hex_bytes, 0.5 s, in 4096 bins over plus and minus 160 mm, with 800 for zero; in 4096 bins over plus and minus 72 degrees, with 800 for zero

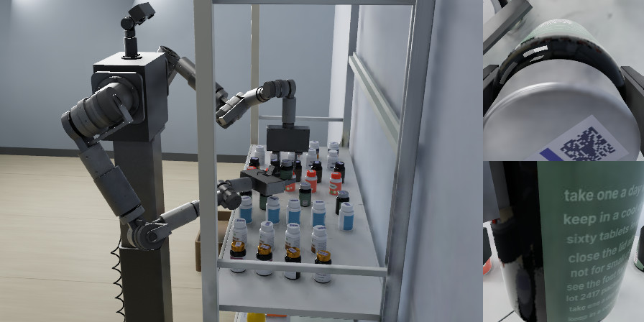R 163 729 1816, 79 12 60, 61 1 -79, 68. L 165 691 1818, -1 100 1, 100 1 -7, 49. Camera 867, 0 34 94, 100 0 0

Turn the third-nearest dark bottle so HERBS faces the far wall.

8276FE24E800800800267800800800800800800906
